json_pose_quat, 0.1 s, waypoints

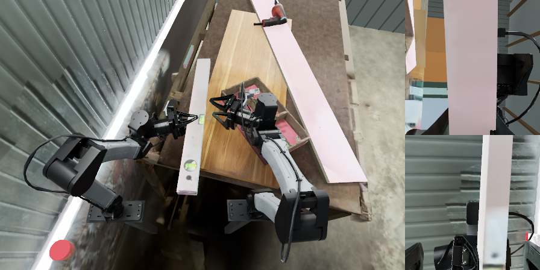R 303 -108 312, 48 86 -16, -3 -16 -99, 77. L 272 -36 280, 19 -98 9, 10 11 99, 23. Camera -145 -45 922, 48 -2 -87, -1 -100 2
{"right": {"position": [0.303, -0.108, 0.312], "rotation": [0.623, -0.742, 0.171, -0.179], "gripper": 0.077}, "left": {"position": [0.272, -0.036, 0.280], "rotation": [0.739, 0.665, 0.105, 0.030], "gripper": 0.023}}

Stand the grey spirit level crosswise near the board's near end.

{"right": {"position": [0.300, -0.103, 0.312], "rotation": [0.627, -0.742, 0.163, -0.172], "gripper": 0.076}, "left": {"position": [0.273, -0.035, 0.300], "rotation": [0.753, 0.649, 0.088, 0.059], "gripper": 0.000}}
